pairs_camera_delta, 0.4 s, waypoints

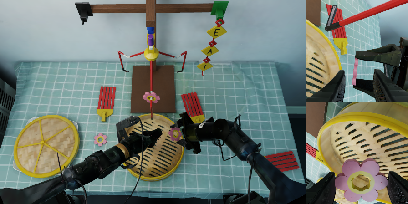R 88 114 827, -55 16 82, 34 94 5, 56. L 7 108 778, 70 -31 64, 57 -29 -77, 30. Camera 949, -1 -41 -91

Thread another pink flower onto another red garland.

R: position x=-5 y=-9 z=-7 rotation rx=+0.6 ry=-1.4 rz=+1.9 grip=-11 | L: position x=+17 y=+18 z=+13 rotation rx=+6.3 ry=+1.6 rz=+6.9 grip=+1
